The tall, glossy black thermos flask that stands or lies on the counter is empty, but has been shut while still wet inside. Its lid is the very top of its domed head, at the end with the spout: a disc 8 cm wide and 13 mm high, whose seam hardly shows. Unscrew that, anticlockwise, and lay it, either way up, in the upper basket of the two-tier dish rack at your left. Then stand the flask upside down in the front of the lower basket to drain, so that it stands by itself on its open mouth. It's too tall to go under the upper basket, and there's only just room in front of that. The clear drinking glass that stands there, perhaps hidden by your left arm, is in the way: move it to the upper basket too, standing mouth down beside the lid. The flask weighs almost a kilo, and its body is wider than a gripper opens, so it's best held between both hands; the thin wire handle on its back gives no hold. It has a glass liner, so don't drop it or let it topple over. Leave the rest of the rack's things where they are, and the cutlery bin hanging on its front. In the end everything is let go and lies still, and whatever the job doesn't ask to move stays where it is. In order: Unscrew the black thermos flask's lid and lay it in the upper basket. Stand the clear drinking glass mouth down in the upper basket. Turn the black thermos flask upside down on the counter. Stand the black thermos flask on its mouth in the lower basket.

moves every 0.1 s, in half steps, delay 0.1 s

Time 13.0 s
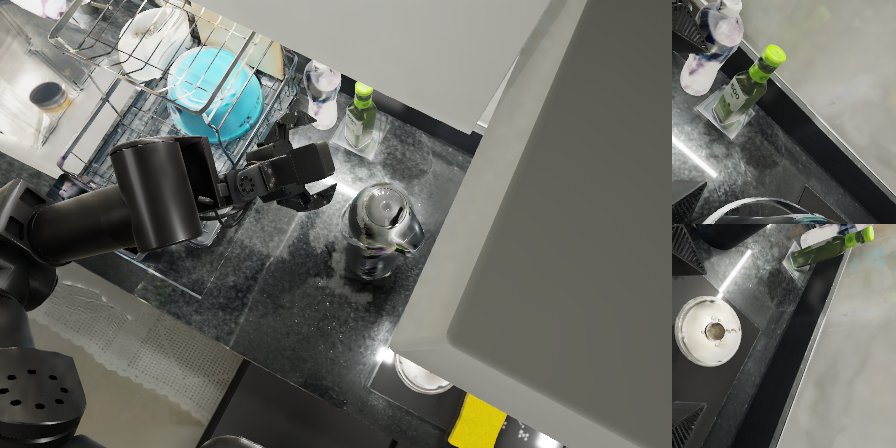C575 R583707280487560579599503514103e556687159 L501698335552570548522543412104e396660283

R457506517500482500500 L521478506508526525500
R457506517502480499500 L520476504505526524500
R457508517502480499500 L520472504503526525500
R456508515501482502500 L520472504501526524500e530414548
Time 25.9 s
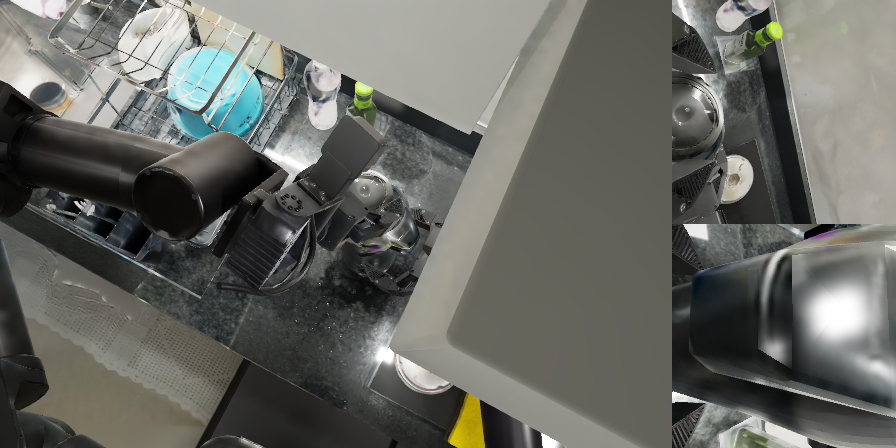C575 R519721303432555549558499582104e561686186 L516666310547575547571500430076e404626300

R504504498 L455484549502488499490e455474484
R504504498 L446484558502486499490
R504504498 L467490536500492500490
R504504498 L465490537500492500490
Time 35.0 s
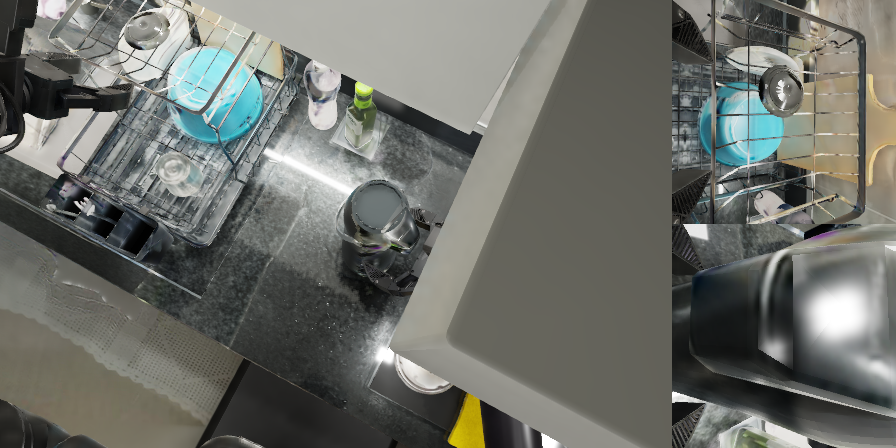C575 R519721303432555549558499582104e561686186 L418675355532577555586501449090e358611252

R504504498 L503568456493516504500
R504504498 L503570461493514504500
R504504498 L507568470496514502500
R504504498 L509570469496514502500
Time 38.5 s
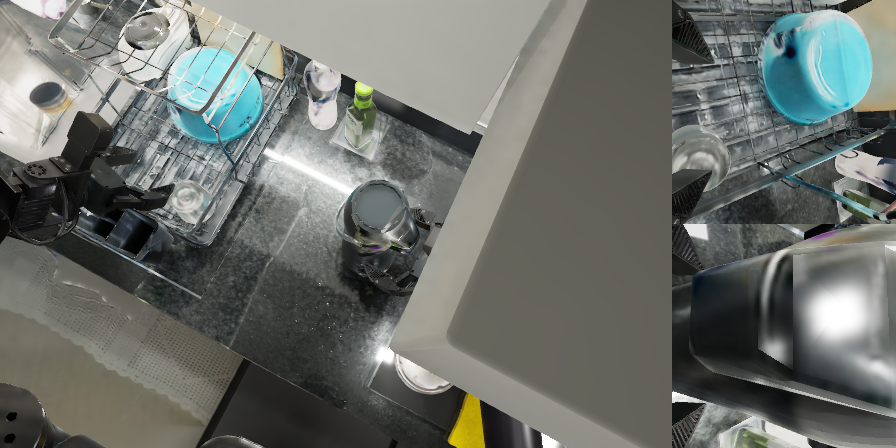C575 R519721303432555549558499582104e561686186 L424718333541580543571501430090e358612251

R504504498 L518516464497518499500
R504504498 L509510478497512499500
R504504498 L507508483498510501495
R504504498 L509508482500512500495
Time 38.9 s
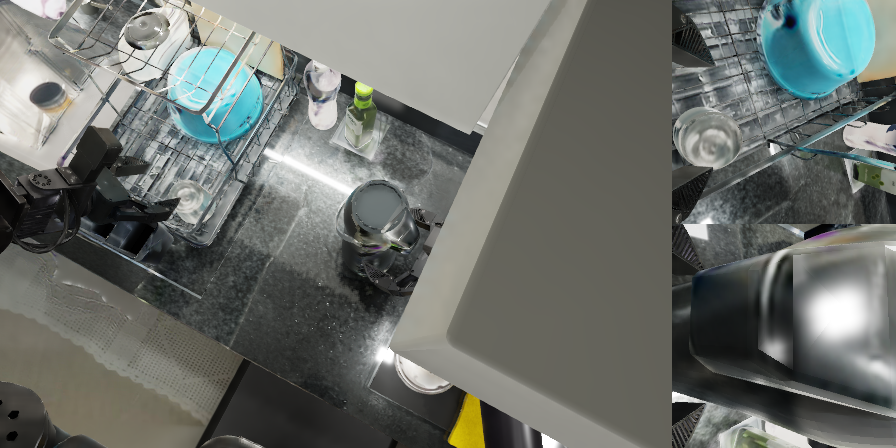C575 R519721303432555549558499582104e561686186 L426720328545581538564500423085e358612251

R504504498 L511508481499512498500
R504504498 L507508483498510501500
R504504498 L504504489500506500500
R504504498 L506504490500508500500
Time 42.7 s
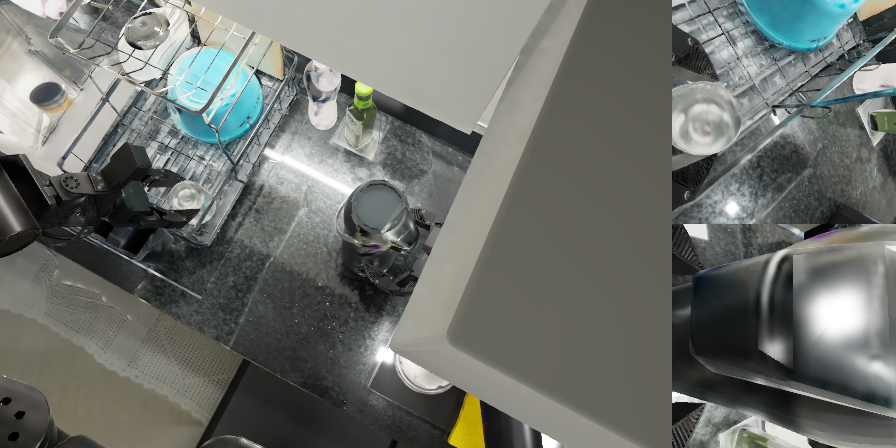C575 R519721303432555549558499582104e561686186 L434731326553580526544500410063e361619261

R504504498 L499502498498500501494
R504504498 L499502498498500501494
R504504498 L500500500500500500504
R504504498
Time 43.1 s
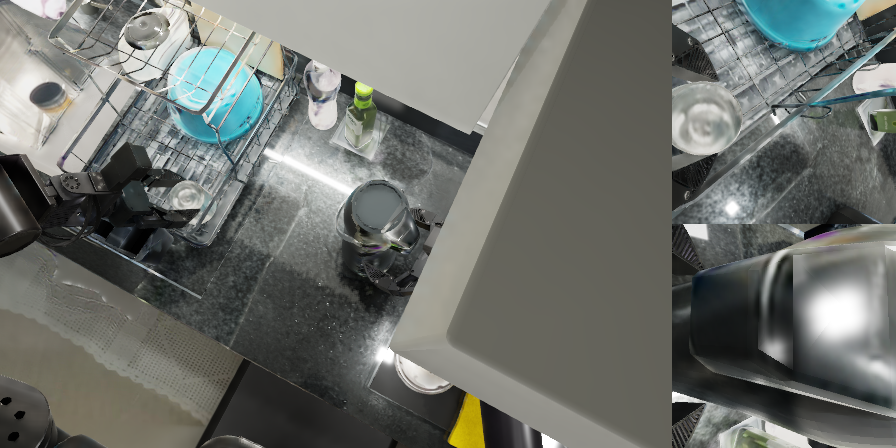C575 R519721303432555549558499582104e561686186 L434731326553580526544500410063e361618260

R504504498
R504504498
R504504498
R504504498
R504504498
R504504498
R504504498
R504504498
R504504498
R504504498
R504504498 L498486501
R504504498 L498470501
R504504498 L499444507
R504504498 L503422514
R504504498 L498400519505498497500
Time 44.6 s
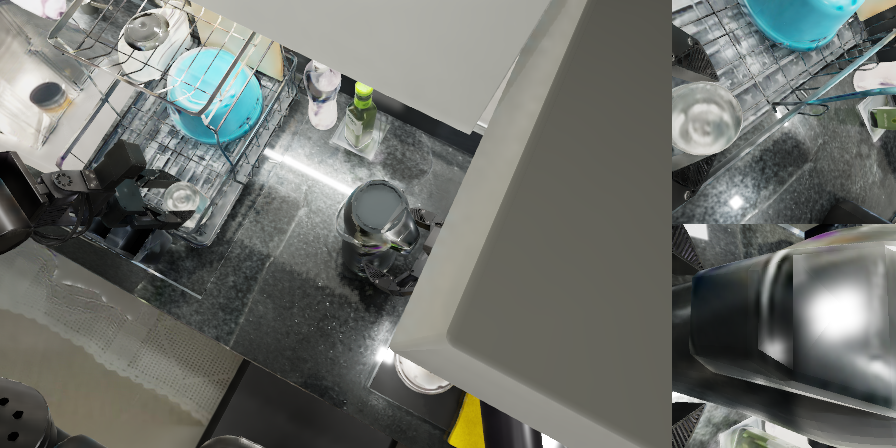C575 R519721303432555549558499582104e561686186 L432724324552582524544499410063e359615256

R504504498 L495388518507498496500
R504504498 L494380519511498495500
R504504498 L491380518513496494500
R504504498 L489380519513494496500
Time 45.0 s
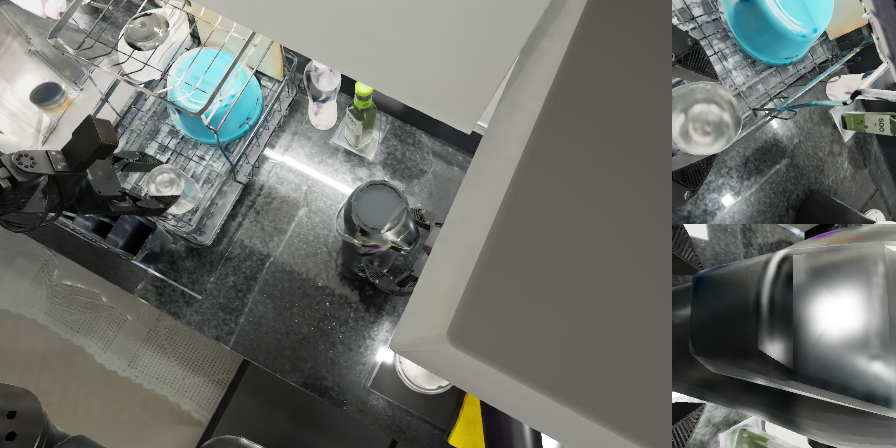C575 R519721303432555549558499582104e561686186 L430703325554579528546500411063e357608246

R504504498 L490380520513494496500e498458445
R504504498 L494378523513496494500e501460453
R504504498 L488384521512496497500
R504504498 L491386527510494497500
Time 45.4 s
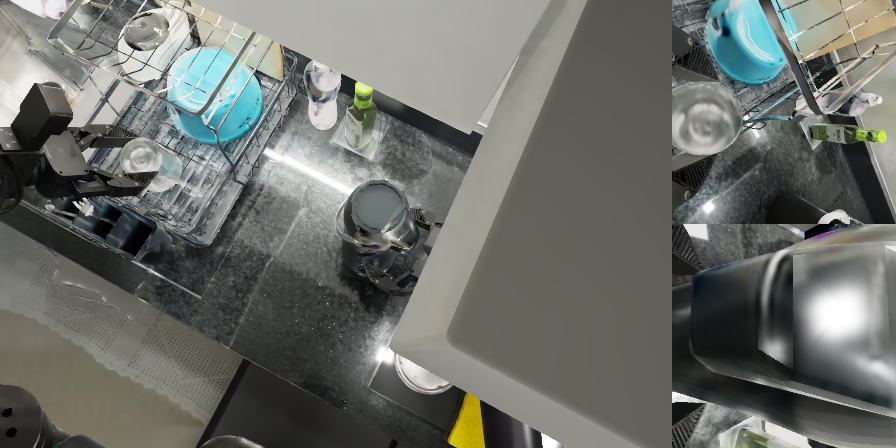C575 R519721303432555549558499582104e561686186 L428681328555576534549504413063e357601237

R504504498 L497382535509494496500
R504504498 L504384549510494497500
R504504498 L508390558508494498500
R504504498 L524408573505494497500
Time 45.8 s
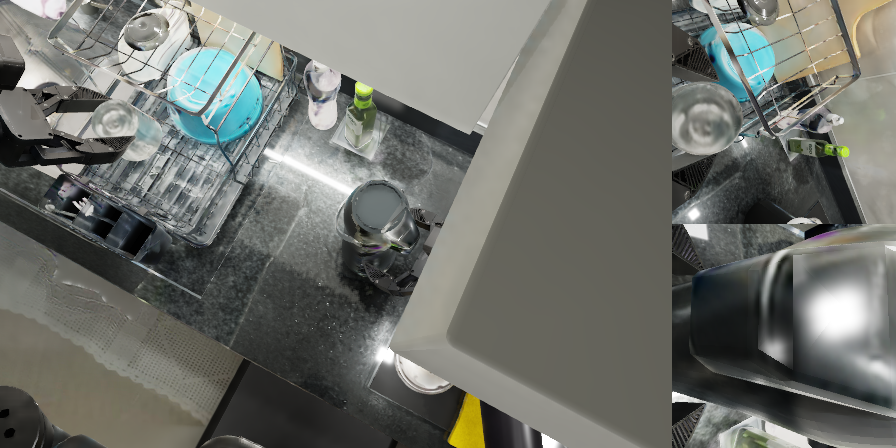C575 R519721303432555549558499582104e561686186 L428660336554574540554505416063e358600238

R504504498 L533428586504492498500
R504504498 L540460583500494500500
R504504498 L544484572497496499500
R504504498 L543498566496498500500
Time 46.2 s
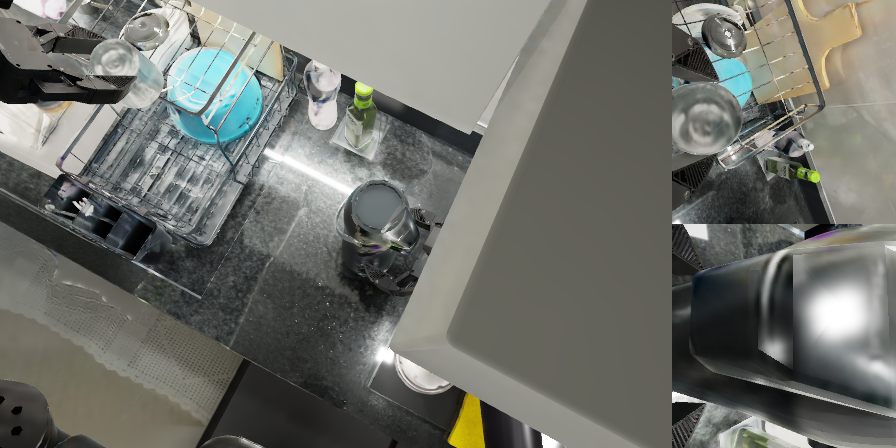C575 R519721303432555549558499582104e561686186 L433653351551575542559504419063e361604255

R504504498 L541508565496498502500
R504504498 L543518561496496500500
R504504498 L545522556493496499500
R504504498 L545528551493498499500
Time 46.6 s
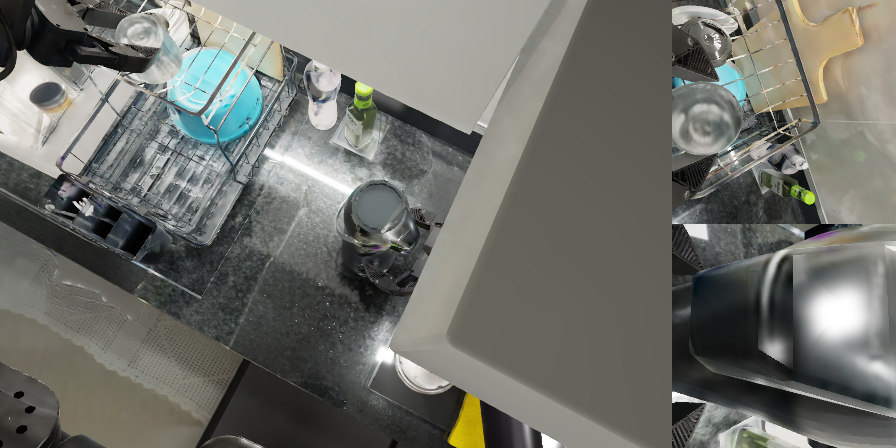C575 R519721303432555549558499582104e561686186 L437659363546580539562503422063e369615272

R504504498 L546528544495498498500
R504504498 L537524535496498497500
R504504498 L526508521
R504504498 L514508515
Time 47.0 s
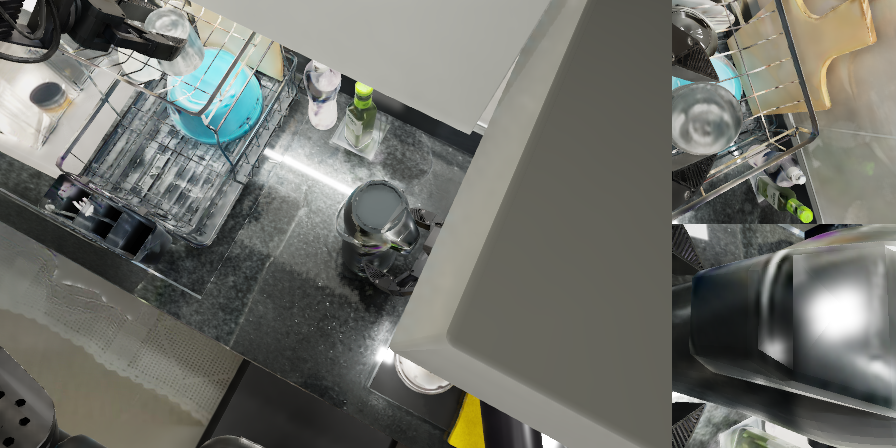C575 R519721303432555549558499582104e561686186 L444666370545581537563500423063e377625283

R504504498 L508512516
R504504498 L509518514
R504504498 L505514511
R504504498 L504510509
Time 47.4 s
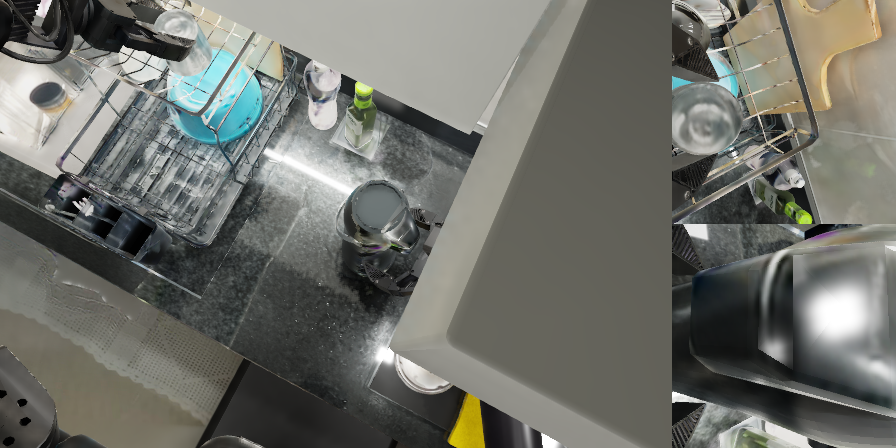C575 R519721303432555549558499582104e561686186 L445670372546581537563499423063e378626284

R504504498 L503508510
R504504498 L504508507
R504504498 L504504507
R504504498 L503504505
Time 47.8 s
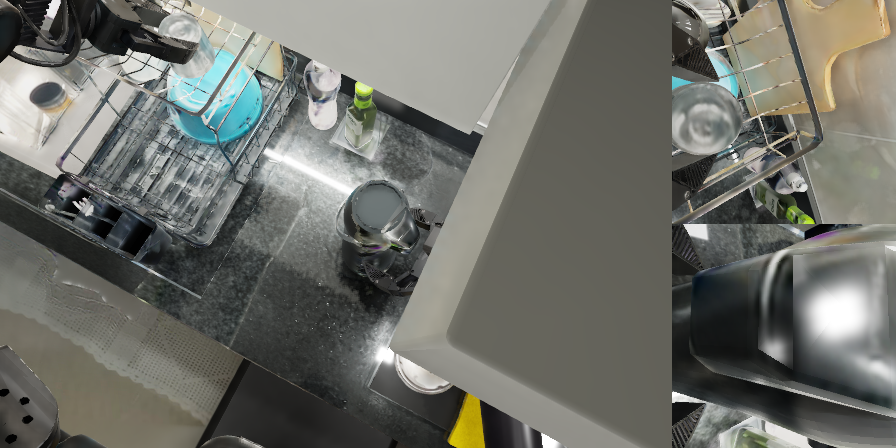C575 R519721303432555549558499582104e561686186 L445673373545581537563500423063e378627284

R504504498 L503504505e496490497
R504504498 L502500504502500499524e496490497
R504504498 L496498502501500502524
R504504498 L499494503500500500518
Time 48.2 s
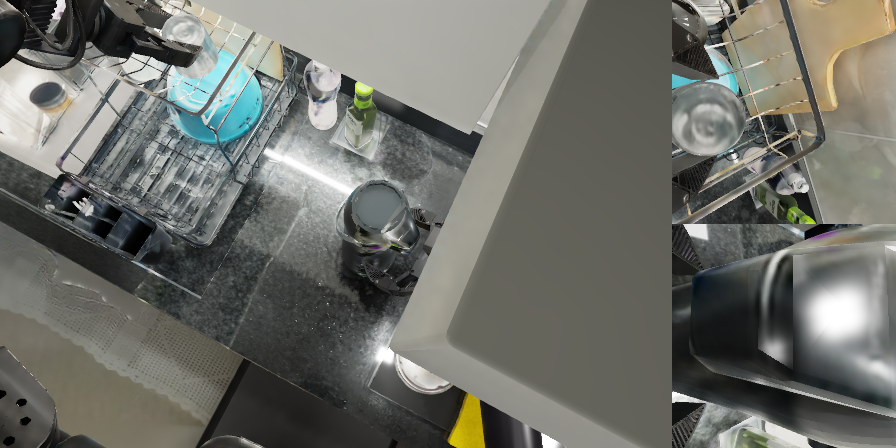C575 R519721303432555549558499582104e561686186 L445674373545581537563500423080e378626283

R504504498 L502492504502500499507
R504504498 L502492504
R504504498 L502492504
R504504498 L499494503
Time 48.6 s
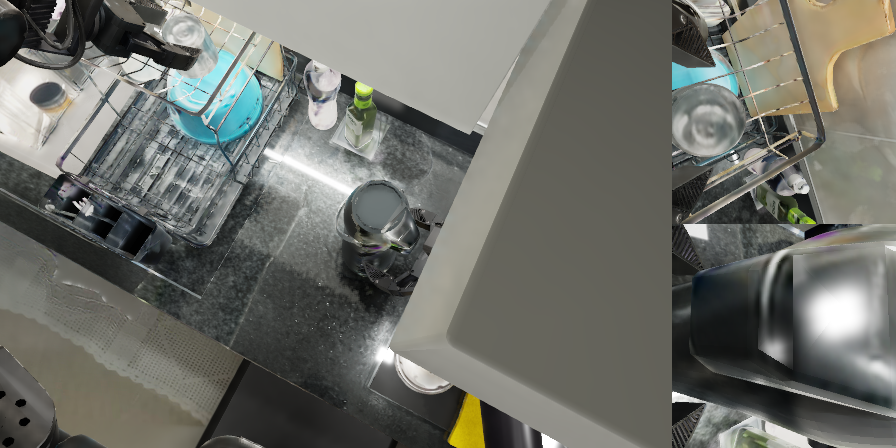C575 R519721303432555549558499582104e561686186 L446674373545581537563500423086e378626284

R504504498 L501496502
R504504498
R504504498
R504504498
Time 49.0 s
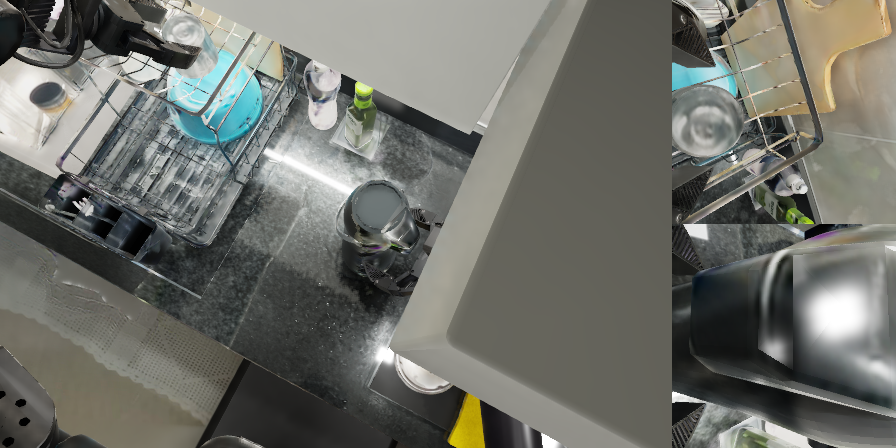C575 R519721303432555549558499582104e561686186 L446673373546581538563500423086e378626283

R504504498
R504504498
R504504498
R504504498
R504504498
R504504498
R504504498
R504504498
R504504498
R504504498
R504504498498502501514 L494490496
R504504498 L487478491
R504504498 L476462483
R504498498 L472450478
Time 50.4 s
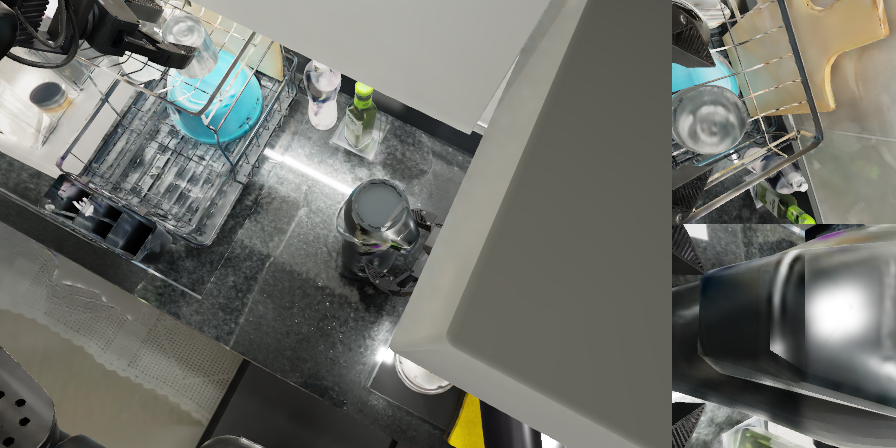C575 R520722303433556549559500581104e561686185 L444670371546581537563500422086e376624282

R504496498 L472442474505502502500
R504496498 L474438470511506504500
R506496499 L481450471519514506518
R508494498 L489464472527520509518
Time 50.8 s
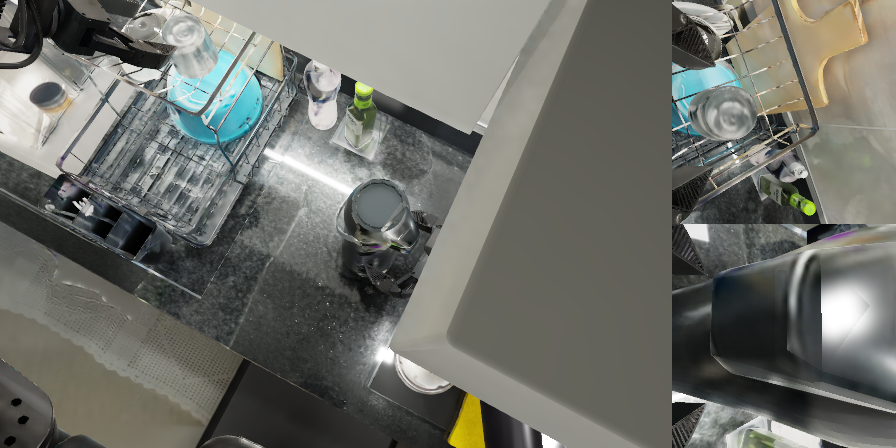C575 R520722302433556548559500581104e561686185 L440657366547578541558508419089e370617275

R510494497 L498488463523524511514
R510494497 L506500457521524512506
R510492497 L524512453518526509500
R510492497 L536520451512526507500
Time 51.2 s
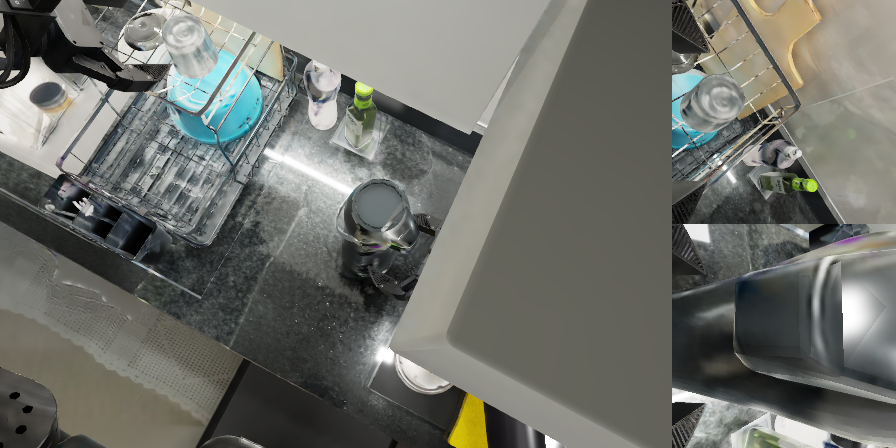C575 R522723301433556548559501581104e562686184 L444655358551573546541526413104e364608264

R508492498 L528520462506518504500
R508492498 L532522465503516501500
R510492497 L542528464503516501500
R510492497 L550532460503518501500
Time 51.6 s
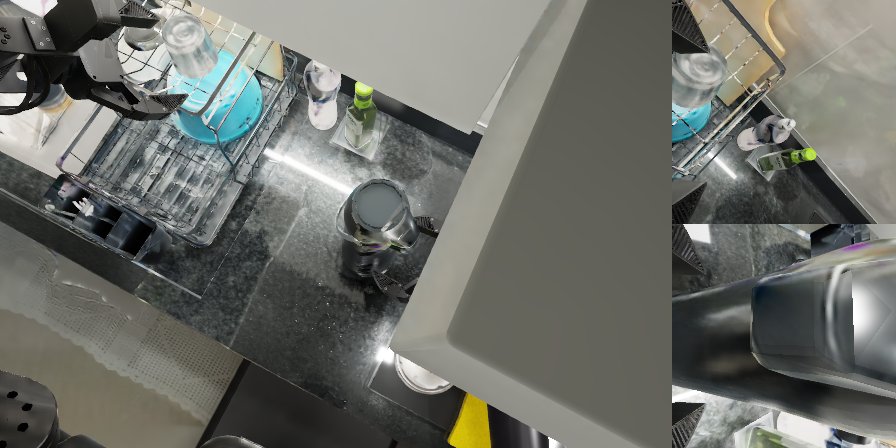C575 R524723299433556548559501581104e563685183 L453658350556571541529530409104e362606261

R512492497 L551534459499518498500
R512492497 L550538460498516496500
R513492496 L549538463498514496500
R513492494 L548540461496514497500
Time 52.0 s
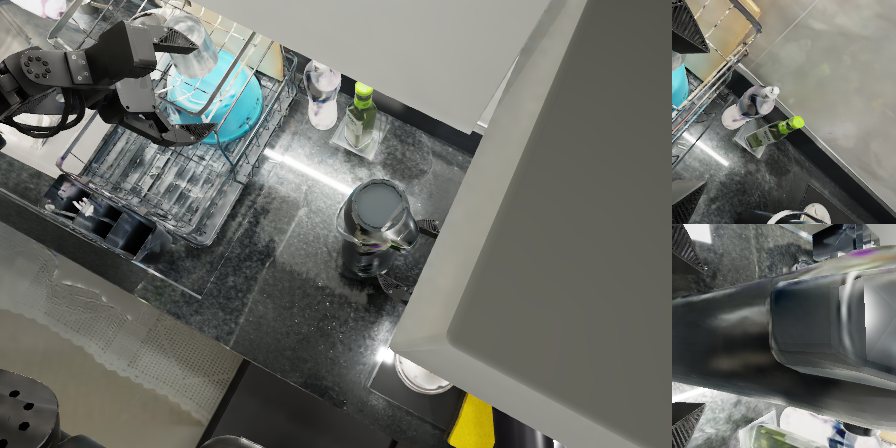C575 R526723298433556548559501581104e564685181 L463665343562570535519530406104e363608263

R516494492 L550540462496514495500
R517494494 L550542462496514495500
R513502498502496499500 L548544461495514494500
R507510501502494499500 L550546460492514493500
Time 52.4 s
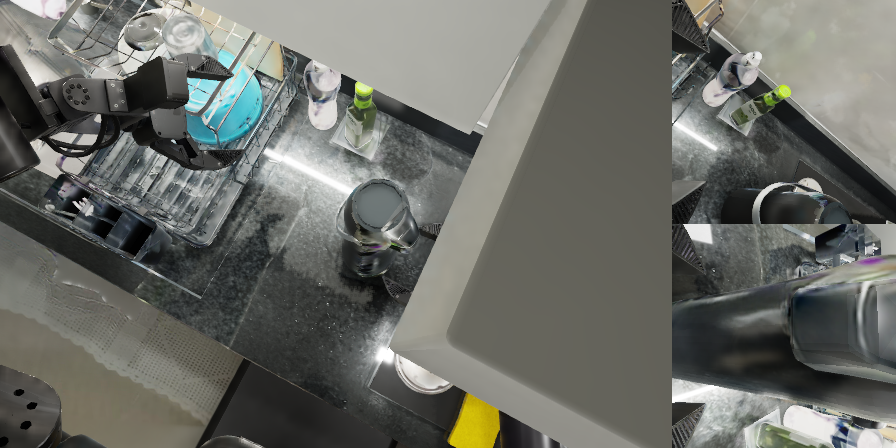C575 R528723296432556548558501582104e565685180 L474672335569568527510527404104e364612266

R508514503502494499500 L544548463493512495500
R506514504502492499500 L545548465492510493500
R507516505502492499500 L544550463492510493500
R507516505502494499500 L542550464492512493500
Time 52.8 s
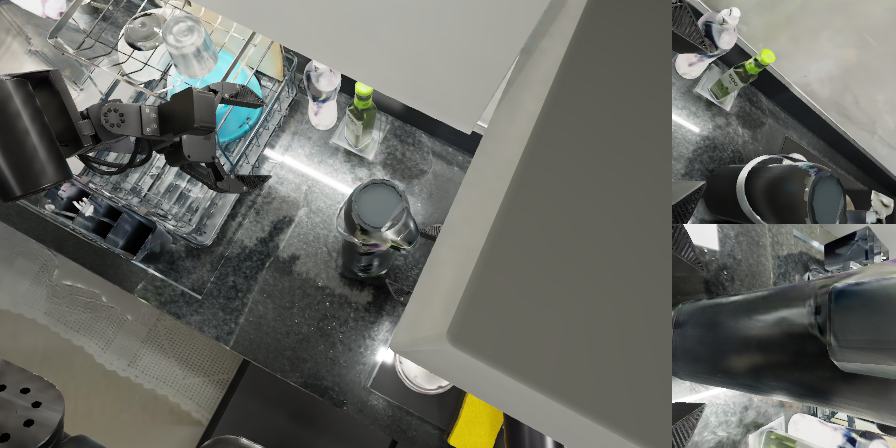C575 R529728296430556544553500585104e565684182 L484681328574565518504523403104e367618271

R504516505502494499500 L542552464491512491500
R503516505502492499500 L541556465489510492500
R504514507500492500500 L538556464489510492500
R504514509502494499500 L539554465490510489500
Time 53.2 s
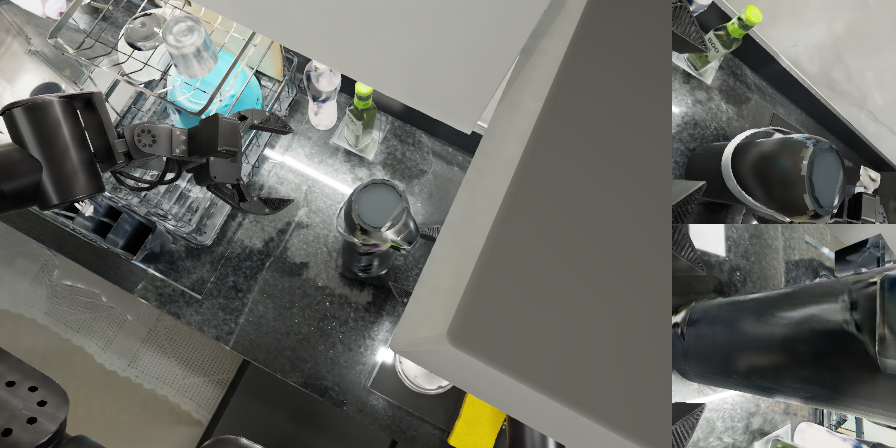C575 R530733295428557540549501587104e566683185 L493690321580560508497517402104e370625275

R504512509502494499500 L536560465490510489500
R503514505502492499500 L533562464488510490500
R502510508502494499500 L531564463488510488500
R502510508502494499500 L530564465488510488500
